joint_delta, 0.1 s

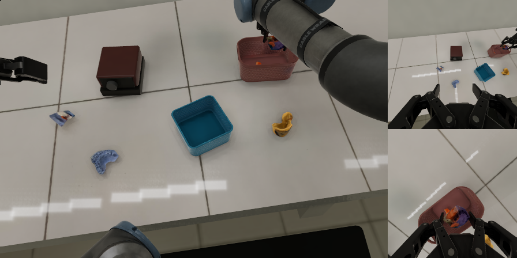R joints -73 -129 -69 -71 90 52, 746 -202 113, 0 0 -100, -57 -82 0, 67. L joints -46 -53 -111 -85 70 41, 377 351 421, 47 -2 -88, -1 -100 2, 88. Camera -1 3 866, 51 6 -86, 1 -100 -6

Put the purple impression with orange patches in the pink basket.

R500488484527500500460
